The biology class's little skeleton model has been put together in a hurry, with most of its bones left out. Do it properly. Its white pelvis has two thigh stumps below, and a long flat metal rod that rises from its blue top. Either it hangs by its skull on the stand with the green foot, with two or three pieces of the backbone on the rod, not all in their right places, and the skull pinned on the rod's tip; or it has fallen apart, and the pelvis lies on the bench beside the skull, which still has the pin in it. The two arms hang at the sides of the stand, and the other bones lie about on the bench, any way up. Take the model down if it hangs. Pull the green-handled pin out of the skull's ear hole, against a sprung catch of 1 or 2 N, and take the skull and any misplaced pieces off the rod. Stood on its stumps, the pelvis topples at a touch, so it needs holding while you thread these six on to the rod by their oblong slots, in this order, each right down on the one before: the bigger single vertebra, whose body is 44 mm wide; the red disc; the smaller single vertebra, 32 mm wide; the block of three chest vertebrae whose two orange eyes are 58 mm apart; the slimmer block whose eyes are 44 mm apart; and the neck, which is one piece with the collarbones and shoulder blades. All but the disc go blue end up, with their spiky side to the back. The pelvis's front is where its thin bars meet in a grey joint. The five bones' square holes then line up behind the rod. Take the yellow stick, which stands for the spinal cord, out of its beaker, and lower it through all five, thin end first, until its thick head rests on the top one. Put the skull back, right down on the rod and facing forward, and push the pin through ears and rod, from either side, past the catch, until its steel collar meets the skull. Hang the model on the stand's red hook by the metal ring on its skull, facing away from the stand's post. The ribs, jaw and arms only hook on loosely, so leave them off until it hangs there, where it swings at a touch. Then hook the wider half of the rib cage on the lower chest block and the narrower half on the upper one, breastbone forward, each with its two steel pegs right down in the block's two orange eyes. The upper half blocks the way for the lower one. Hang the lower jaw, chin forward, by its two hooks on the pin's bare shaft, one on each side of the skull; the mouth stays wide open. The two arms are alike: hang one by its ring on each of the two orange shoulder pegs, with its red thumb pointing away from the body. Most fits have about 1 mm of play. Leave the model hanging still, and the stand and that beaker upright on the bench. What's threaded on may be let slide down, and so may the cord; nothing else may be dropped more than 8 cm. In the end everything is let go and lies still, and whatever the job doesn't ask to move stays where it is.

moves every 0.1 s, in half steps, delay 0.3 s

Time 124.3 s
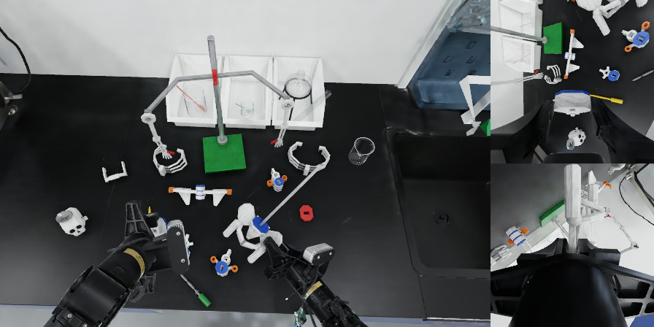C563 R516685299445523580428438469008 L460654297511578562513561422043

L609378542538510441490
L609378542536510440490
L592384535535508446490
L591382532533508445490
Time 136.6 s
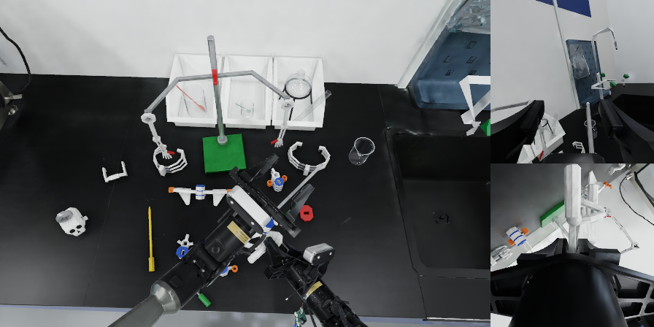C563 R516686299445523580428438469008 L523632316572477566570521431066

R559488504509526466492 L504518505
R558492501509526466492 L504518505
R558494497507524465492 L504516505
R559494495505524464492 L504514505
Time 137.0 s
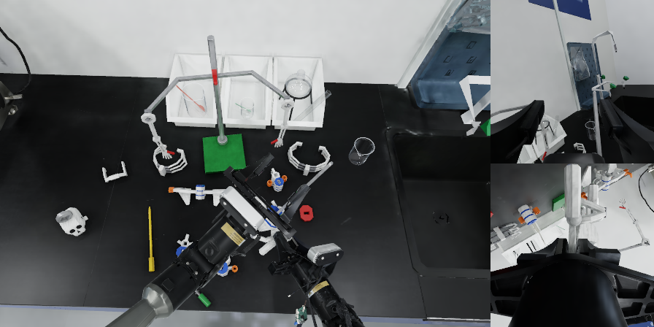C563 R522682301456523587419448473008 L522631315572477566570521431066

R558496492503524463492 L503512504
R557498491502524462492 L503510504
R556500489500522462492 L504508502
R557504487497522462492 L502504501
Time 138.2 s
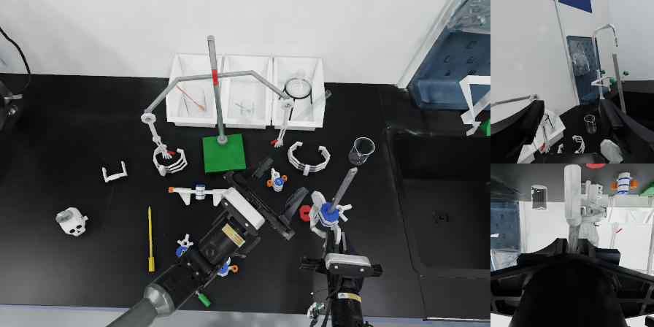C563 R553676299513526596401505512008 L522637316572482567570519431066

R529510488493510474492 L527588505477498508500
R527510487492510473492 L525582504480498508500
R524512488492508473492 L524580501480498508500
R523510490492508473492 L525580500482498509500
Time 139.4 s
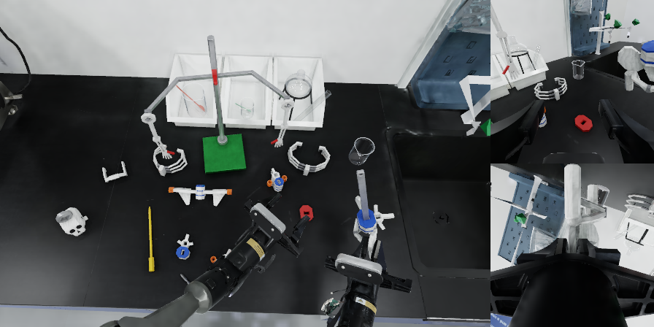C563 R570673294544519588414537535008 L531683317568519571571504430066

R488520505493490492492 L517528493494500503500
R488520505493490492492 L519522494496500503500
R488516505495492493492 L521522495496500503500
R491510504497494496492 L519520494496502503500
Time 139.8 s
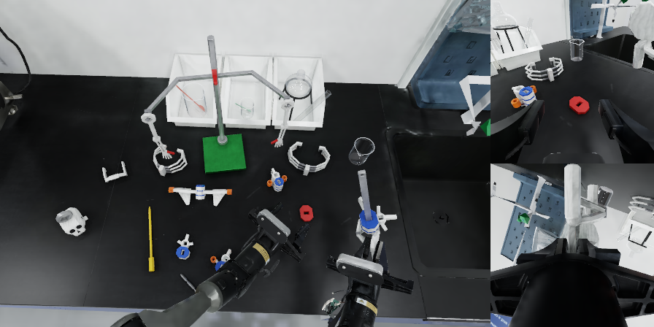C563 R571673294546519587415538536008 L533695316566529569572502431066

R495506502 L516512495
R497504501 L514504499500502500500
L516496499
L519494499500502500500
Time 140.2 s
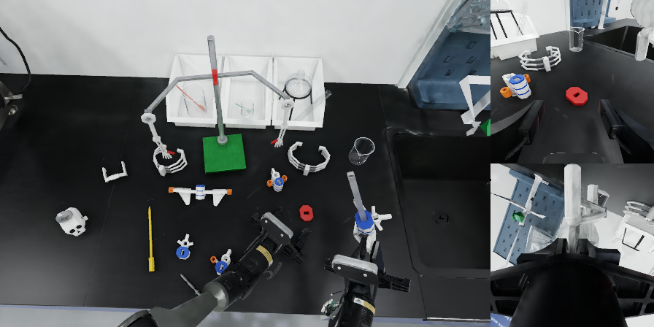C563 R570675294544519588416543533008 L534702316565533569572501431066

L519494499
L518494500
L516492499
L513486498
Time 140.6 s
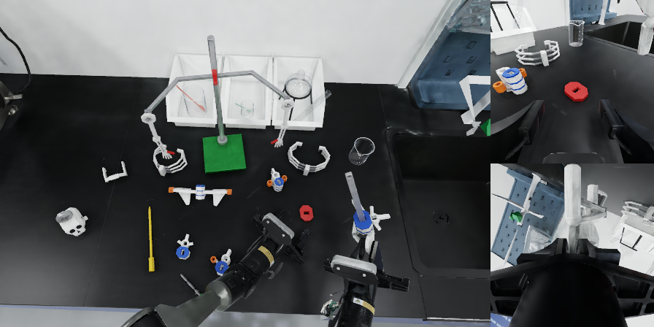C563 R569675294543519588415542532008 L535706316564535568573501431066

L511482497
L511476497
L511476497
L511476497
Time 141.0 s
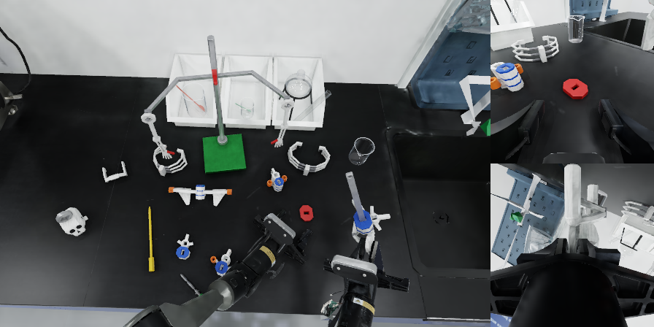C563 R569675294543519588415542532008 L536708316564536568573500431066

L511476497
L508480497
L505482498
L503484499
L502486501
L502490501
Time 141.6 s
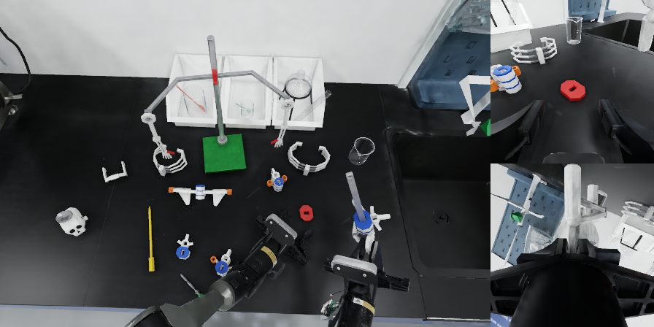C563 R569675294543519588415542532008 L537707316565535568572501431066

L500496500
hold
hold
hold
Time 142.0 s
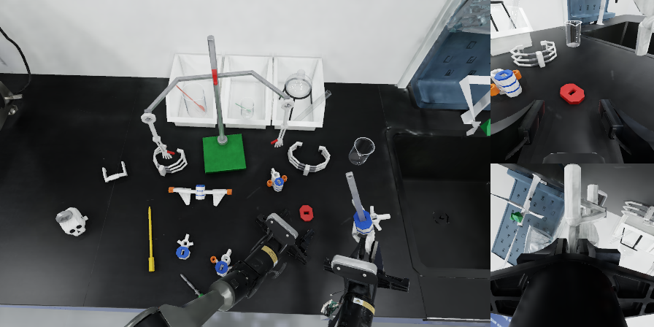C563 R569675294543519588415542532008 L537706316565535568572501431066

hold
L510508515
L519514528
L522520532
L516530529
L512532524
L508526524
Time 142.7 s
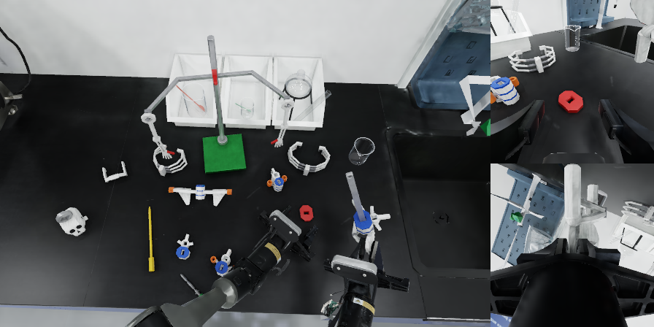C563 R569675294543519588415542532008 L540704318566533568572500430066

L505520521
L503518520
L503516520
L501516519
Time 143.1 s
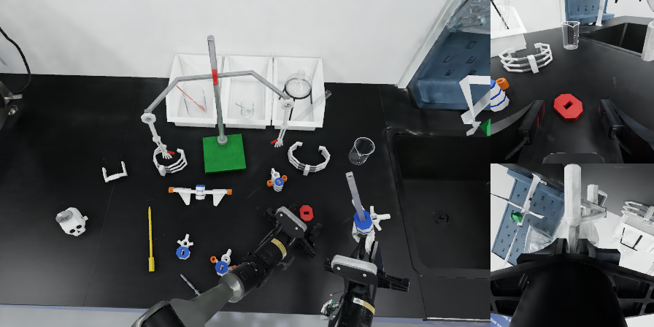C563 R569675294543519588415542532008 L544707321566534567571500430066

L500516518
L500514518
L497512514
L493510512
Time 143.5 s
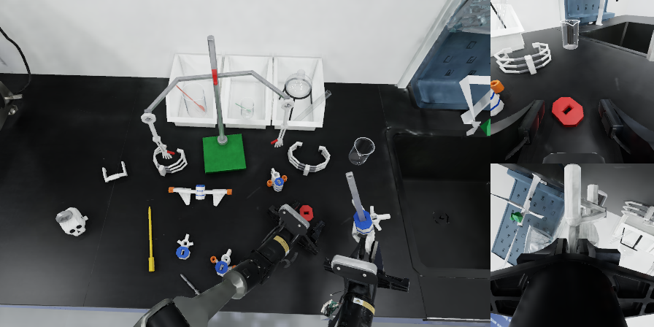C563 R569675294543519588415542532008 L546709322566534567571501430066

L493508510499496502460
L493508510499496502460
L493508510499498502460
L495508506499498502461
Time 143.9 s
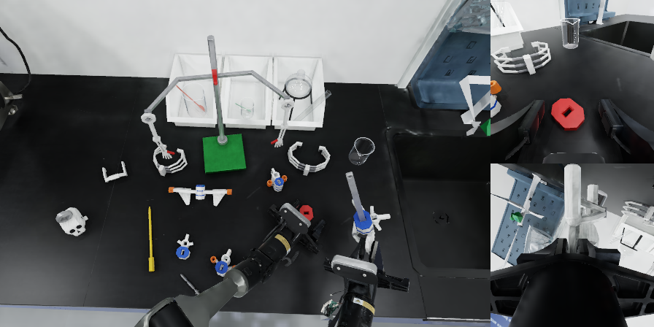C563 R569675294543519588415542532008 L546709323566534567571501430058

L495508506499498502462
L495508504499498502462
L496508503
L496506503
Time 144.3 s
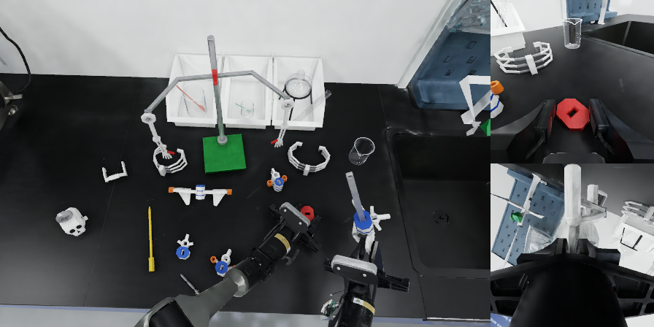C563 R569675294543519588415542532008 L546709324565534568572501430040

L497506501
L497506501
L498506499
L498506499
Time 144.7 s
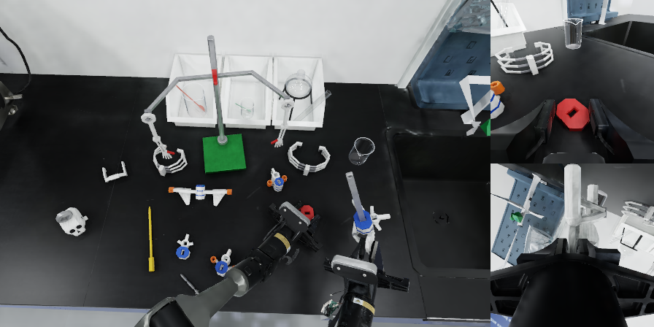C563 R569675294543519588415542532008 L546709324565534568572501431040

L498506499
L500504500
L498504499
L498504499
L500504500
L500504500
L498504499
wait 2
L500482500
L502462501
L498430499499502497490
L495398497
L489360490505502491490
L489334483508504489490
L483328473507504486490
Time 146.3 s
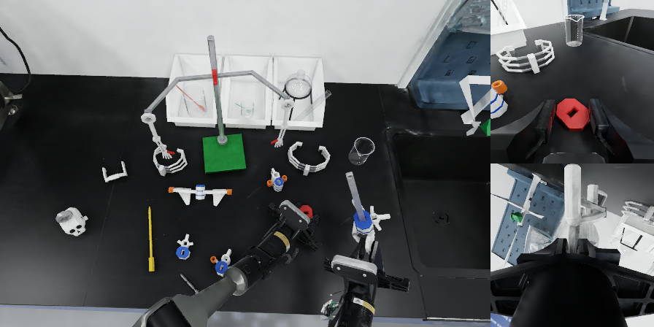C563 R569675294543519588415542532008 L545708324564538567572501431040

L477332467507504488490
L471340460505504487490
L471346456503504486490
L469350452501504485490
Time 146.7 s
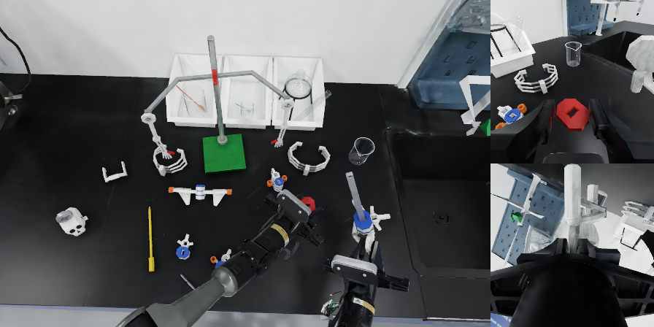C563 R569675294543519588415542532008 L542687322566536566571499430040

L467352451501504485490
L468354449499504481490
L470356450497504480490
L476358451494502477490
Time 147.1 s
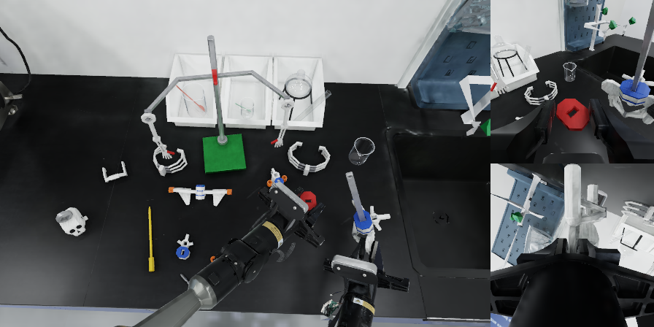C563 R569675294543519588415542532008 L538664316569532564569496428040

L482358452491502475490
L485350460489498469490
L486346466489494469490
L495370475485490465490
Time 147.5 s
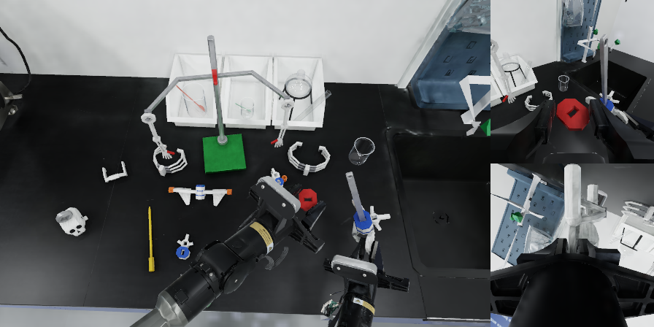C563 R569675294543519588415542532008 L533643309573529562567487427040

L507396479481488463490
L521448482486492475490
L526488484492498485490
L526512489498502495490
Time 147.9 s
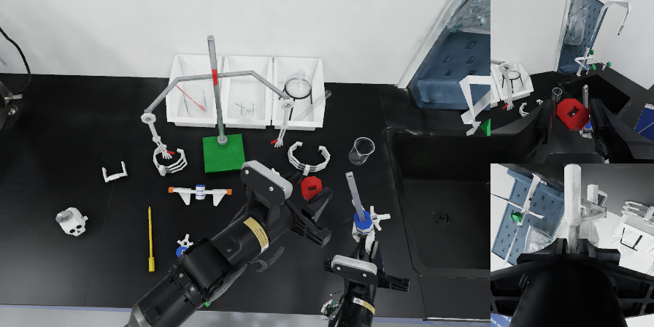C563 R569675294543519588415542532008 L530622306573523564568470433040

L527520492
L526514493
L524510492505504496490
L524508492505504496490
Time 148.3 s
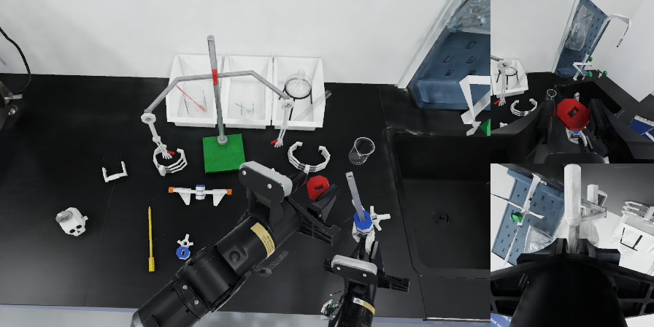C563 R569675294543519588415542532008 L531619304572522566568461438040

L523510492505504496490
L523510490506504497490
L523508490506504497490
L521500491506504497490
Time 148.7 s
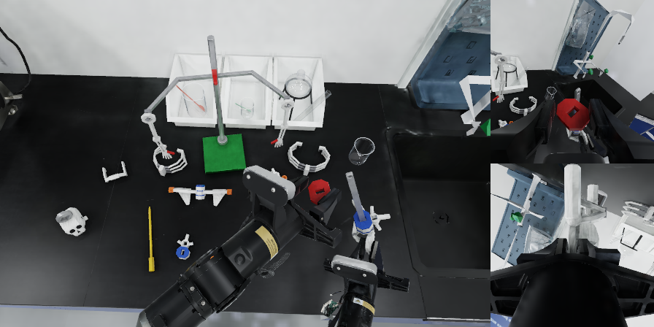C563 R569675294543519588415542532008 L533622304572522565568460438040

L520496492505504496490
L517494493505504496490
L518494491506504497490
L518494491506504497490
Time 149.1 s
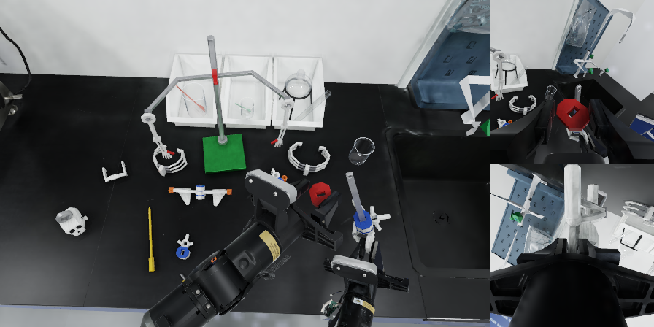C563 R569675294543519588415542532008 L533624303572522566568460439040

L514496494504504497490
L508498497
L503498499
L501496498
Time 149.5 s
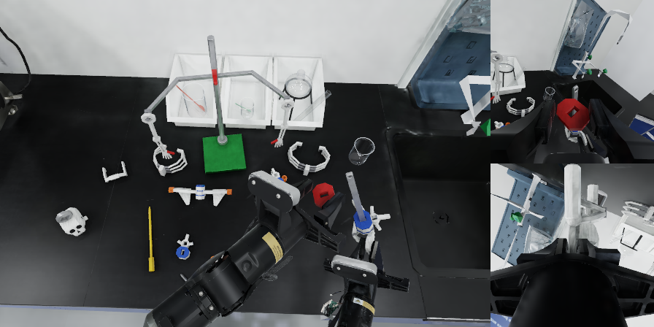C563 R569675294543519588415542532008 L535624303573520565567461437040

L501494498
L501496498
L500496500
L500496500
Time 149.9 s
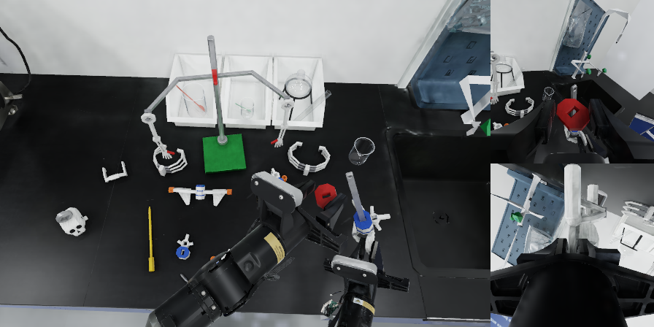C563 R569675294543519588415542532008 L536624303573520565567461436040

hold
hold
hold
hold
hold
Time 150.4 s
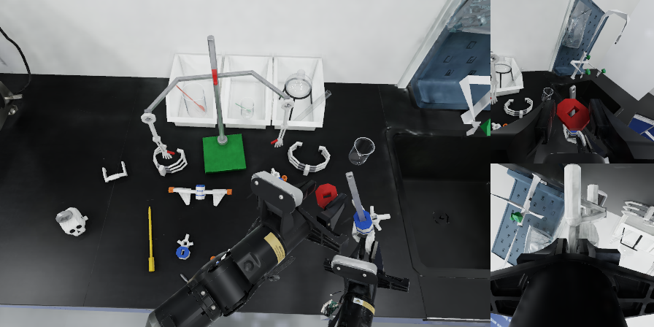C563 R569675294543519588415542532008 L536623302574520565566461436040

L508496515
L518492530
L523494537500498500490
L521498538
L517498536
L514494534
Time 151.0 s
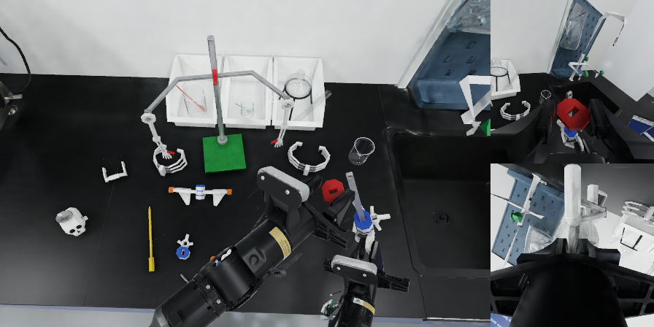C563 R569675294543519588415542532008 L539622304575518564565461435040

L513492532
L508490527
L503492520
L501492516
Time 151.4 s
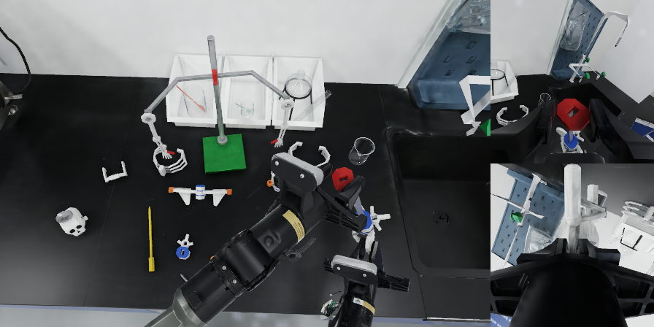C563 R569675294543519588415542532008 L544622310574519564566461436040

L499488515503498499490
L495486513
L496490507
L496494500
